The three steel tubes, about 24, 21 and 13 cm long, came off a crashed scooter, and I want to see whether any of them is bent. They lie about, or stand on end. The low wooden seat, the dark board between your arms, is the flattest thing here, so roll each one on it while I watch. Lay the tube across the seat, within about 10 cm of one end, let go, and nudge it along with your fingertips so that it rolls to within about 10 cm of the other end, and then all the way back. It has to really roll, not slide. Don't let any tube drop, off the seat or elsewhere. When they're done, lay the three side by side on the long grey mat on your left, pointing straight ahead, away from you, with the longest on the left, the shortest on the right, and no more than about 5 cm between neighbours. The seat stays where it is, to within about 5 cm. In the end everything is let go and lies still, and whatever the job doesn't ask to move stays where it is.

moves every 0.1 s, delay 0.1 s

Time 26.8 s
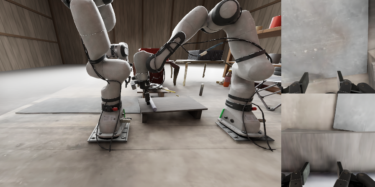C520 R517586431517599502489500599054e604454414 L462569471496598480599501486055e446440384

R536501503 L512502498500503500500
R534501503 L512503497500503499500
R534500503 L512503497500503499500
R536500503 L512503497500502500500
R536500503 L512502498500503500500
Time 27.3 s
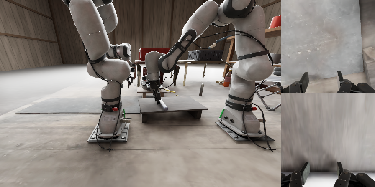C520 R533586433517599502489500599054e614448412 L467570470495598480598501481055e446440385

R534500503 L513502498
R535501503 L512502497500502499500
R535501503 L512502497500503500500
R534500503 L512502497500503500500
R535500503 L512503497500502500500
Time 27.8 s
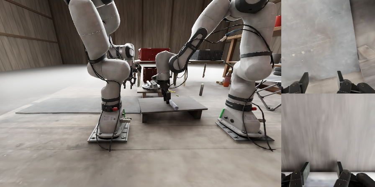C520 R553586435517599502489500599054e627442407 L474571469494598480597501475055e447440386

R535500503 L512502498500502500500
R534500503 L512502497500503500500
R534500503 L512502497500503500500
R534500503 L512502498500502499500
R534500504 L512502498500502499500
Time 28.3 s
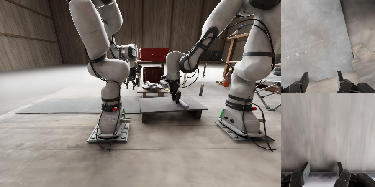C520 R570586437517599502489500599054e639439403 L479572467493598481595501470055e448439388

R532500503 L512502498500503500500
R529500503 L512502497
R524500503 L512502497500502500500
R521500503 L511502498499503500500
R514500503 L512502498499503500500
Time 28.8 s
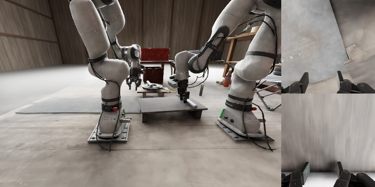C520 R583586438517599501489501599054e648438398 L484573466492598481594501466055e448439389

R510500502 L513502498500503499500
R502485502 L508501498
R498473501 L502500498
R497475499
R499482498
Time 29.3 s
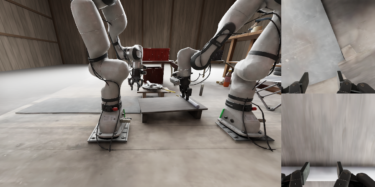C520 R586579439517599502489500599054e656438394 L488573466492598481593501463055e449439391

R501487499
R500482500
R500485499
R500490499
R500492499
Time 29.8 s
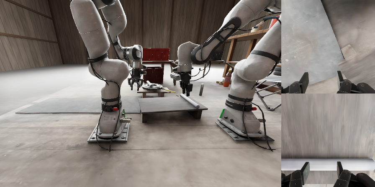C520 R586572438517599502489500599054e662439390 L488573466492598481593500463055e449439391

R500491499
R499491499
R499492499
R500492499
R500495499
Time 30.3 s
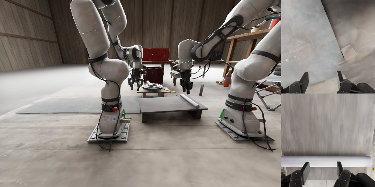C520 R586569438517599502489500599054e665440389 L488573466492598481593500463055e449439391

R500498499
hold
hold
hold
hold
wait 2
